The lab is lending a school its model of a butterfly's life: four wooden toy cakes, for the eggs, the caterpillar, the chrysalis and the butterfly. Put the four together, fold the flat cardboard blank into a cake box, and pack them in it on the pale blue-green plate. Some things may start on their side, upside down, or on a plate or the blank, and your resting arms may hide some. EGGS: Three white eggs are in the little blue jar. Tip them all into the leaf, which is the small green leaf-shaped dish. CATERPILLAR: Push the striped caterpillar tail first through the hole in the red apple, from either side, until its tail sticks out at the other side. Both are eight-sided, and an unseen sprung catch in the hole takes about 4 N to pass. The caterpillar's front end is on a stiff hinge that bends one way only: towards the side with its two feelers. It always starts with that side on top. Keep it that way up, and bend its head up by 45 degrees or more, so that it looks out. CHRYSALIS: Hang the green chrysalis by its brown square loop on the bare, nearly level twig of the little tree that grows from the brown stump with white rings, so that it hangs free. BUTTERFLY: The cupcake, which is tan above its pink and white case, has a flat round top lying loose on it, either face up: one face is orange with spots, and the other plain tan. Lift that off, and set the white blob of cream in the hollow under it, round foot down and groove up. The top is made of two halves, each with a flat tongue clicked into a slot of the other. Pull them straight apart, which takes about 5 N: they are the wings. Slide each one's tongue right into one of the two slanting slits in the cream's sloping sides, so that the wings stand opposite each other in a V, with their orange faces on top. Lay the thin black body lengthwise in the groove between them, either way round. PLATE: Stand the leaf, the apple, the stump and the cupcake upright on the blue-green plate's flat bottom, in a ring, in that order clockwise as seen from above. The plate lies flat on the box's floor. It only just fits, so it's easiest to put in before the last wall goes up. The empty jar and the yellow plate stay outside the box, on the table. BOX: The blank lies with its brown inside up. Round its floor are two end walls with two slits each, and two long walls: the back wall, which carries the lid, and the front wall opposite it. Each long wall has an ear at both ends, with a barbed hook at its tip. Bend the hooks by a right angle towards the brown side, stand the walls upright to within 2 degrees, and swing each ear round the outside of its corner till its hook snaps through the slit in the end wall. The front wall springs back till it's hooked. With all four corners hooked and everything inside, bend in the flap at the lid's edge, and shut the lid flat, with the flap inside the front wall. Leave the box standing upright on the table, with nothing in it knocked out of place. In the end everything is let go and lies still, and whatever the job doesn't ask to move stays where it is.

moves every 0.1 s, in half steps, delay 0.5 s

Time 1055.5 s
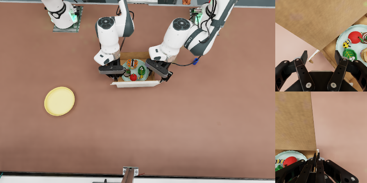C571 R466714344500594466400499497006e434600466 L523708342480595475422500562071e600577424

L493512507
L494506513
L500504512500486500500
L506502510500476500500
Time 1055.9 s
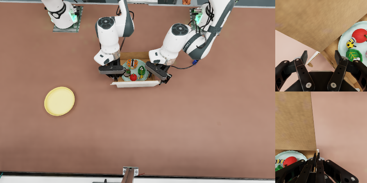C571 R466714344500594466400499497006e434601466 L524715342480595476423500563071e599579421

L510500508500470500492
L511498510502468499493
L509496511502466499485
L509494511503466498492
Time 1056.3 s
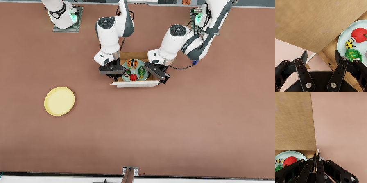C571 R466714344500594466400499497006e434601466 L522716343480595476422500562071e597580421

L509494511502464496487
L509494511504464495494
L508494509504464495490
L506494510504466495495
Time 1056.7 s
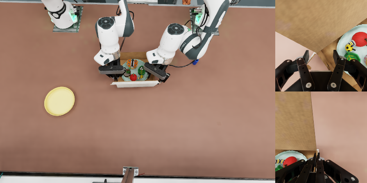C571 R466714344500594466400499497006e434601466 L522716343483595474415499553064e595580423

L507494507504466495491
L507494507502464496495
L507494507502464496491
L504494507502464496495
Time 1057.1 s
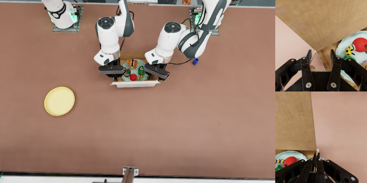C571 R466714344500594466400499497006e434601466 L522716344487595472408499539051e592579425

L504496507502466496491
L504496507502466496500
L505498504502464496492
L505498504502464496500
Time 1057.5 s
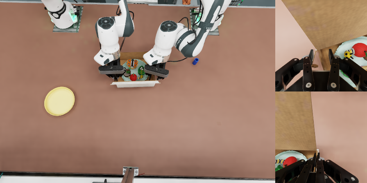C571 R466714344500594466400499497006e434601466 L522715344491595472403498524041e590579427

L504500502501474494493
L501502502500482496500
L501504502501488497500
L503504501501492497500
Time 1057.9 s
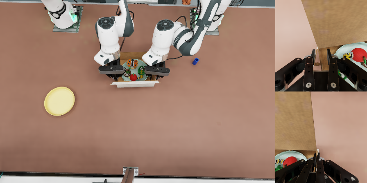C571 R466714344500594466400499497006e434601466 L523714345496596472400498507031e589579429

L503504501501492497500
L503504501501492497500
L502504499501494497500
L500504500
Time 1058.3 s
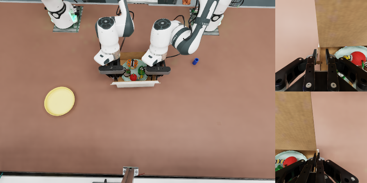C571 R466714344500594466400499497006e434601466 L523714345499596472400499500026e588579430

L499506498
L499506498
L503504501
L507504503
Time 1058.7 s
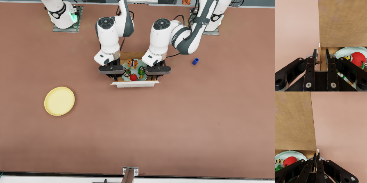C571 R466714344500594466400499497006e434601466 L523714345500596472400500498026e588579430

L507502503500500500480
L504500502500500500480
L504500502500500500480
L499498503498502501495
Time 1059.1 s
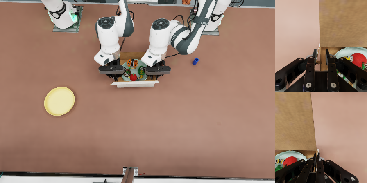C571 R466714344500594466400499497006e434601466 L523714345501596472400500497026e587580430

hold
hold
hold
hold
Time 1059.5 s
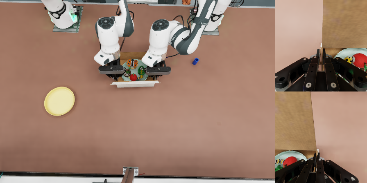C571 R466714344500594466400499497006e434601466 L524715345502596472400501497006e587580430

hold
hold
hold
L499498503499500503493
L499498503499500503493
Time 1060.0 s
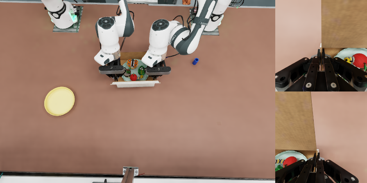C571 R466714344500594466400499497006e434601466 L524715345502596472400501497006e587580430

L499498503501500502493
hold
hold
hold
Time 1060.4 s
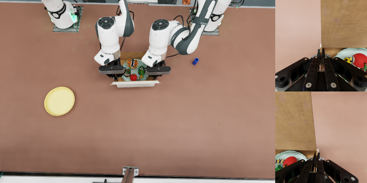C571 R466714344500594466400499497006e434601466 L524715345502596471400501497006e587580430

hold
hold
hold
hold
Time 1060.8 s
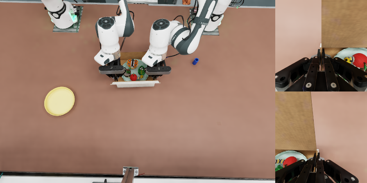C571 R466714344500594466400499497006e434601466 L524715345501596471400500497006e587580430

hold
hold
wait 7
R499502498499500498514
R499502498499500498514
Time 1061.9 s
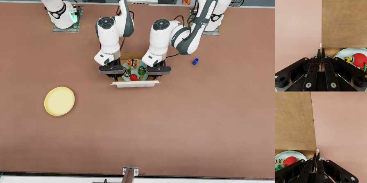C571 R466714344500594466400499497006e434601466 L524715345501596471400500497006e587580430

R499500498499500498514
R501498497499500498505
R501492494 L508498495
R504488495 L512498492
R506488494 L512498492
R506488494 L510500494
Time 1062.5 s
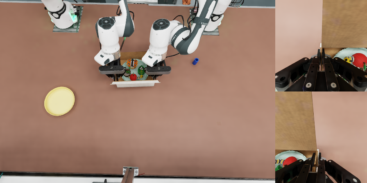C571 R466715344499594467400498496020e435601466 L523715347500596472400499497006e587580430

R505488497 L510500494
R504490500 L507500496
R506492501 L505502497
R503468512
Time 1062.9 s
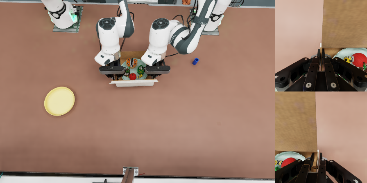C571 R466716344499594466400497496020e435602467 L523714347500596472400500497006e587579430

R502444522
R478420528
R453406537
R433412533512506497500
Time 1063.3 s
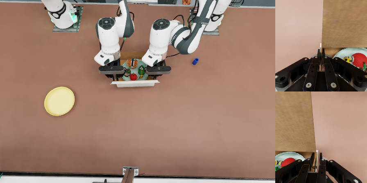C571 R466714343500594465400499497020e434601467 L524714346501596472400500497006e588579430

R426424526521514489500
R444442512530520481500
R462452503534524476500e433428443
R483460496535526473500e440440432
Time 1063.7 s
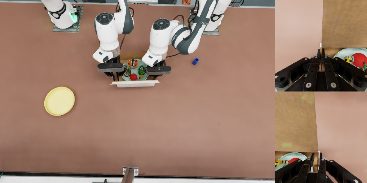C571 R466704343502593463400501497020e431596469 L524714346501596472400500497006e588579430

R498460489535528470500
R507460486535528470500
R514460484534530471500
R520462483534530471500
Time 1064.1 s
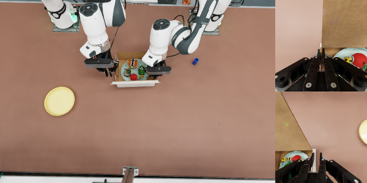C571 R457693343510596474401512509020e423587467 L524714346501596472400500497006e588579430

R524464485534530468500
R525466484534530468504
R522466483535532470500
R520466483535532470505
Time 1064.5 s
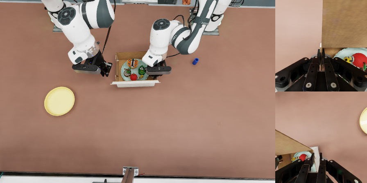C571 R455687340522597488406525525020e416581457 L524714346501596472400500497006e588579430

R520466483535532470500
R521466484535530470500
R521468484537530472500
R519468485538530471500
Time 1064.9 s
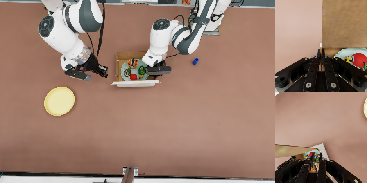C571 R456682337535593497415533541024e412579450 L524714346501596472400500497006e588579430

R518468484538530471500
R516470485538530471500
R516472485538530471500
R517472486539530472500
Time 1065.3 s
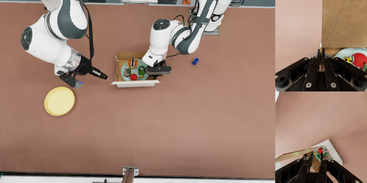C571 R457676333551586504429539559025e409579443 L524714346501596472400500497006e588579430

R517474486539530472500
R517474486539528472500
R516474488539528472500
R515476486541528471500
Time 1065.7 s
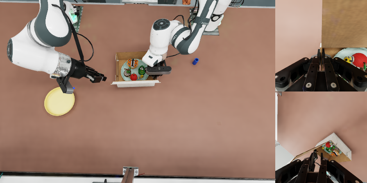C571 R458669328568573508448539576025e405580436 L524714346501596472400500497006e588579430

R515476486541528471500
R515478486541528471505
R513478487541528471505
R512480490543526470505
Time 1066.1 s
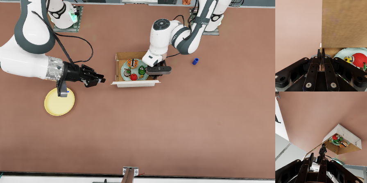C571 R459664324579561508465534587025e403580432 L524714346501596472400500497006e588579430

R512482492543526470500
R509494503534518478500
R508504512526510488500
R509510518518504495500
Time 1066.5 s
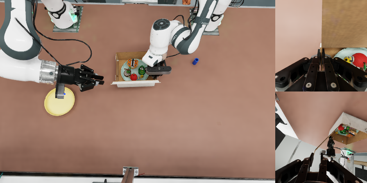C571 R459657319588547503484525595030e401581429 L524714346501596472400500497006e588579430

R510512520515500497500
R510516520513500499500
R509518518513500499500
R507518515511500498500
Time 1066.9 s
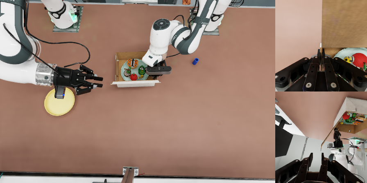C571 R460653316594535498497514599030e399581427 L524714346501596472400500497006e588579430

R504512509506500498500
R499506503
hold
hold
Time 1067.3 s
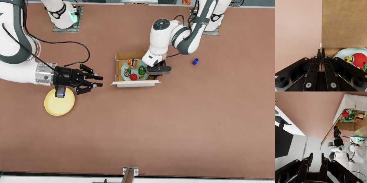C571 R461654318594534499497510599030e399581428 L524714346501596472400500497006e588579430

hold
hold
hold
hold
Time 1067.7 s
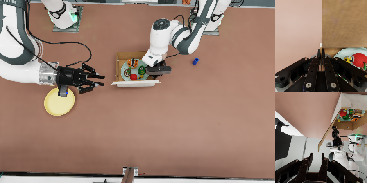C571 R461655319594534500497507600030e399581427 L524714346501596472400500497006e588579430

R516504502
R530510502
R543514503
R549520502
R548524497496500505500
R545528492497502507500
R540528488495502508500
R536530486495502508500
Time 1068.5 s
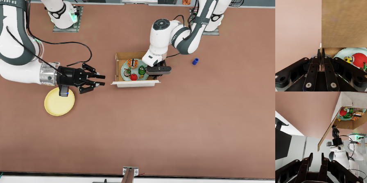C571 R463655319595532501497507600030e399581428 L524714346501596472400501498006e588579430

R525528484495502508500
R516526485495502508500
R511524484495502508500
R506522484495502508500
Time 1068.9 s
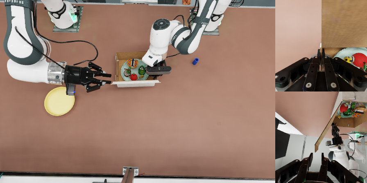C571 R470656321595531501497507600030e401581428 L524715346501596472400501498006e588579430

R506522484495502508500
R506522484495500508500
R507518488497500507470
R506514491499500506470
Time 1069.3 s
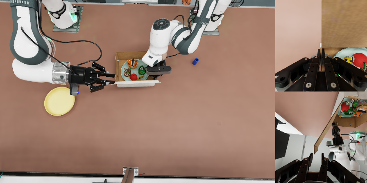C571 R472657321595531501497507600030e401582428 L524715346501596472400501497006e588579430

R503510493498500504471
R498502497499500503485
R496498500
R494498502
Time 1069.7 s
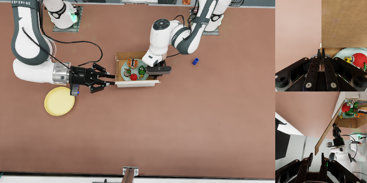C571 R473658320595533500497508600030e402583428 L524715346501596472400501497006e588579430

R494498502
R495498503
R497498502
R498498504
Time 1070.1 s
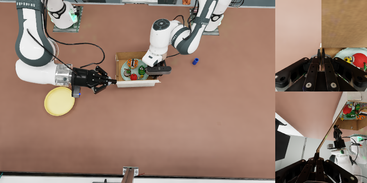C571 R474659319594534500497509600004e404584427 L524715346501596472400501497006e587579430

R498498504
R497498507487500499497
R497498509473500498497
R498500511458500498497
R498498516450502496497
R497498518447502496497
R497498521447502496497
R495498522447502496497
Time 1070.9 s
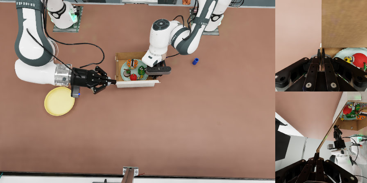C571 R473660319594535498496515599004e404583429 L524715345501596472400500497006e587580430

R496498524447502496497
R496498524447502496497
R496498524449502495497
R496498524449502495497
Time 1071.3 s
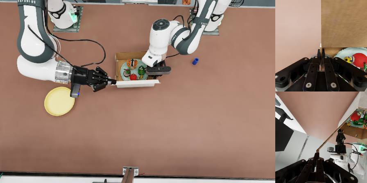C571 R473660319594533491496536593004e404582431 L524715345501596472400500497006e587580430

R496498524447502496497
R496500524447502496497
R496500524448502497497
R496500524448500497497
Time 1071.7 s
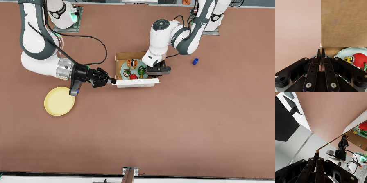C571 R473660320594528483496561579004e404580435 L524715345501596472400500497006e587580430

R496500524448500497497
R496500524447500496497
R498500523447500496497
R497502521447500496497
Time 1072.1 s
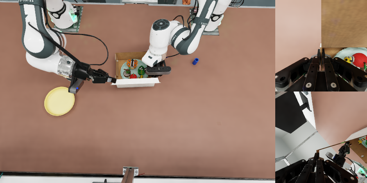C571 R473661321595522476497579562004e404579436 L524715345501596472400500497006e587580430

R499502520447500496497
R500502514462500496497
R500502512476500496497 L504500502
R501502509488500496497 L504500502
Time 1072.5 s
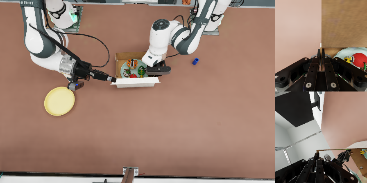C571 R473662322595516472497590543004e404579437 L524715345501596472400500497006e587580430

R501500509492500498497 L504500502
R501500509493500497497 L504500502
R501500509493500497497 L504500502
R501500509495500496497 L504500502
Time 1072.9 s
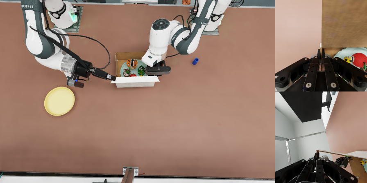C571 R473662324595510469498597525004e405579437 L524714345501596472400500497006e587580430

R500502507 L504500502
R500502504
hold
hold
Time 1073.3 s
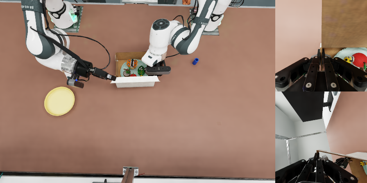C571 R473662324595509469498597523004e405579437 L524714346501596472400500497006e587580430

hold
hold
hold
hold
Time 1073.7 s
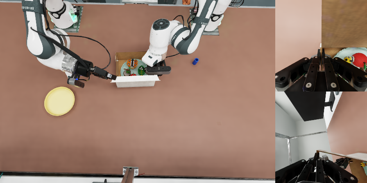C571 R473662325595507469500598521004e405580437 L524715346501596472400500497006e587580430

R498502501501500502514 L502498499500500500514
R498502501501500502508 L502498499500500500513
R498502501501500502508 L502498499500500500513
hold
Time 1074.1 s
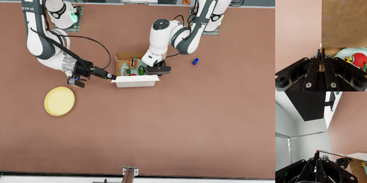C571 R473662325595507469500598521004e405580437 L524715346501596472400500497006e587579430

R502494499
R503494498 L496500500
R503494498 L496502500
R503494498 L496502500
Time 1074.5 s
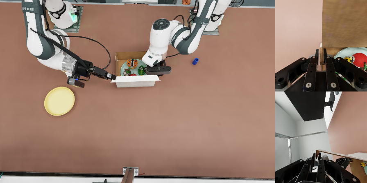C571 R472663325595507469500598522012e405580436 L524715346501596472400500497020e588579430

R504494500 L496502500
R503496501 L496502500
R504498502 L496502500
R502500503 L496502500
L497502499
